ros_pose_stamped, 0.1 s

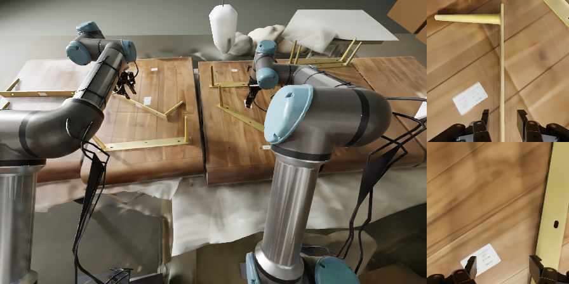R 764 -306 185, 5 -1 -100, -84 54 -5, 70. L 828 312 211, -16 -23 -96, -83 56 0, 40. Camera 79 -8 878, 54 -9 -84, -10 -99 4
right_pose: {position: {x: 0.7640, y: -0.3059, z: 0.1850}, orientation: {x: -0.479, y: 0.878, z: -0.017, w: 0.016}}
right_gripper: {position: 0.0696}
left_pose: {position: {x: 0.8283, y: 0.3116, z: 0.2113}, orientation: {x: 0.462, y: -0.876, z: 0.065, w: 0.124}}
left_gripper: {position: 0.0399}

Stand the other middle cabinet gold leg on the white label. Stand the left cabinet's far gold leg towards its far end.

right_pose: {position: {x: 0.6785, y: -0.2993, z: 0.1643}, orientation: {x: -0.408, y: 0.913, z: 0.002, w: -0.001}}
right_gripper: {position: 0.0699}
left_pose: {position: {x: 0.8283, y: 0.3113, z: 0.2119}, orientation: {x: 0.461, y: -0.876, z: 0.065, w: 0.124}}
left_gripper: {position: 0.0403}
